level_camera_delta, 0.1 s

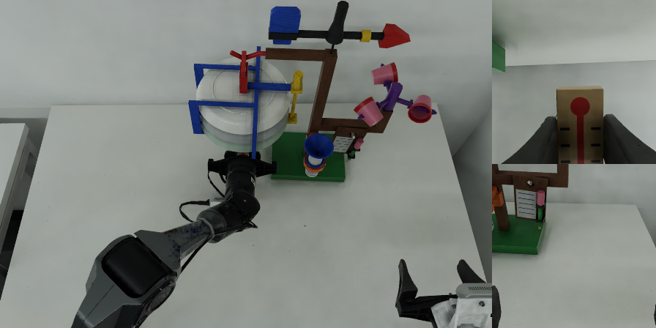R 300 700 204, 2 34 94, 100 -2 -1, 87. L -6 838 518, 4 45 89, -100 -2 5, 23. Camera 912, 0 87 50, 100 0 0

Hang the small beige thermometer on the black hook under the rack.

R500500500500500500501 L502505504499500498489
